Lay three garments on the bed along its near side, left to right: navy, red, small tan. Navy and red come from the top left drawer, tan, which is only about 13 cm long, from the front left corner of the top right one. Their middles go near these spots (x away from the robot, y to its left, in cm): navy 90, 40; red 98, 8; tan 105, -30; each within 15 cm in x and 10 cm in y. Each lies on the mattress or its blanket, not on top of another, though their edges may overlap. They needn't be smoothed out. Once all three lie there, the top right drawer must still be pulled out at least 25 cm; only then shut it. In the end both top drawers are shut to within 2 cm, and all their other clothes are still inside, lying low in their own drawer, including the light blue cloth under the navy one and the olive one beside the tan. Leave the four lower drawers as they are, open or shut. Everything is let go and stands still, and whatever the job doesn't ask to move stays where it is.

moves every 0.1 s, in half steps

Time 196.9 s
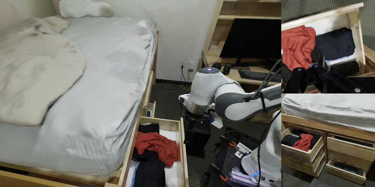C540 R554653348493598484463483409088e669550333

R491522496502498502482
R482542494504498501482
R464584487509494502485
R451620482511492504495
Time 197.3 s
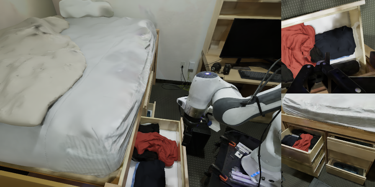C540 R551659347492599486465484408070e665550334

R440650478513490503500
R435664475515490503500
R431668474515492503500
R427668473515492503500
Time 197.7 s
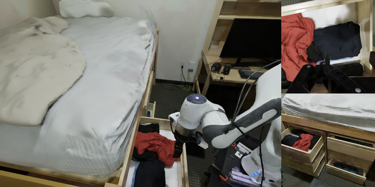C540 R544678344491599492470490405070e649550338

R424666471513492503500
R418664471511494504500
R417666475509494504500
R418670481509496504500
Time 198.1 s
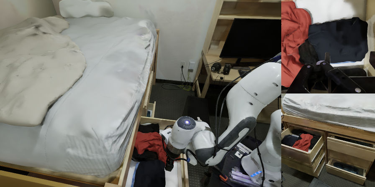C540 R535702340490599499475496403070e626558344

R422670488507498503500
R427668493507500503500
R436640497
R445614502
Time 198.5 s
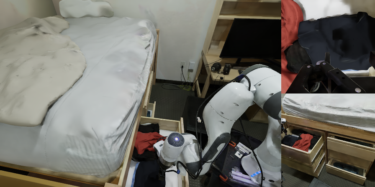C540 R527728338489599501477499403070e605574343

R460570503
R470534504
R478508505
R487496505
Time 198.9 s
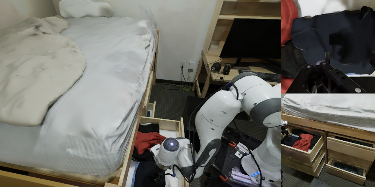C540 R523735338489599501477499403070e599581343

R491494504
R497496503
hold
hold
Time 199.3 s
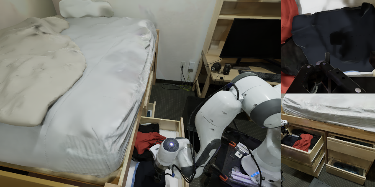C540 R522735338488599502476500403070e599581342

hold
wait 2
R494516501
R486532503
R470566504500498500500
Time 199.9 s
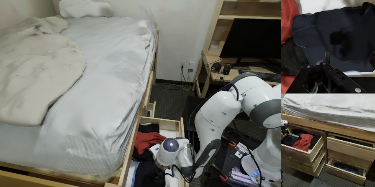C540 R522736339488599503476500403070e598583342

R454596506
R450604505
R452604504
R462586502
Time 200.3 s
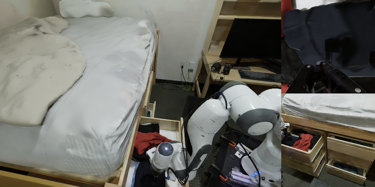C540 R517748340489599503476500403070e592592342

R472568502
R478554501
R482544500
R485532499
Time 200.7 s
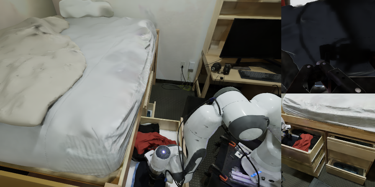C540 R515755340488599503476500403070e588599342

R488522501
R492516500
R494512501
R494510501
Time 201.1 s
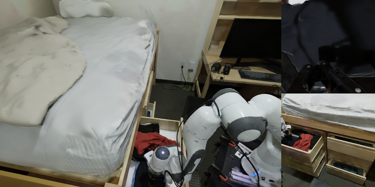C540 R515756340488599503476500403070e588601342

R496510501
R496510499
R498508500
R498504500
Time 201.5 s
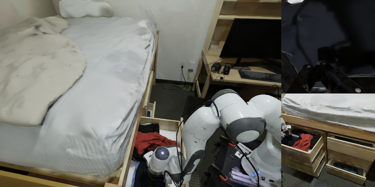C540 R514757340488599503477500403070e587602342

hold
hold
hold
hold
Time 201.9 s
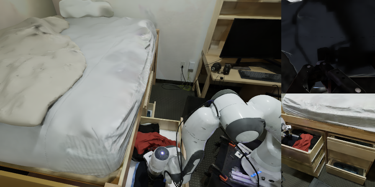C540 R514757340488599503477500403070e587602342

hold
hold
R502496500498500500460
R502496498500500500460
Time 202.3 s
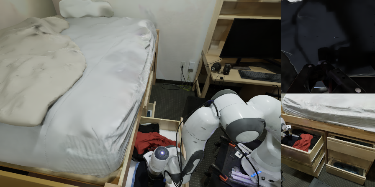C540 R514757340488599503477500403067e587602342

R502494498500500500460
R504494499500500498460
R505494497500500498460
R505490497500500498460
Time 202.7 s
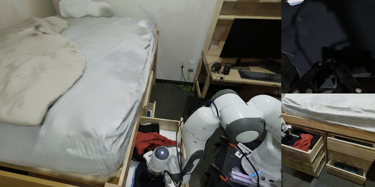C540 R513757340487599503477500403043e587602342

R505466497500500498460
R505442497500500498460
R510392498498504502490
R520350496499506506460
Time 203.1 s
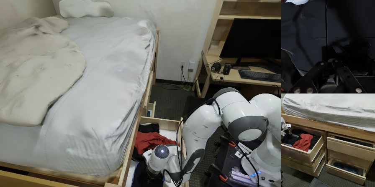C540 R511751340485599503477499403038e589597342

R530318496500510508462
R541300493500514510462
R548322494500514508462
R550348493499514506490
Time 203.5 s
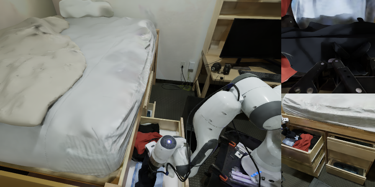C540 R511727339478598503473497404038e599581341

R547402498500512502490
R541444499502510498490
R533474501501508496490
R525488501501506496490
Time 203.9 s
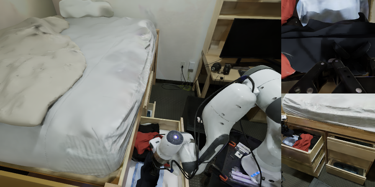C540 R514719339476597503471496404038e605573340

R518490500501504496490
R513486501
R510484500
R506484501
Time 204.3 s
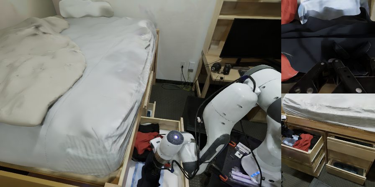C540 R516718339478597504469497405038e606573340

R506488499
R504496501
hold
R500504502
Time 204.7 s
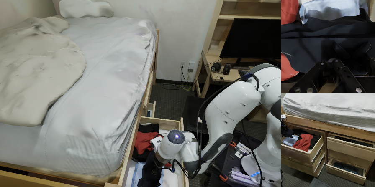C540 R517717339479598504469497405038e608571340

R498504500
R496504501
R496504501
R496504501
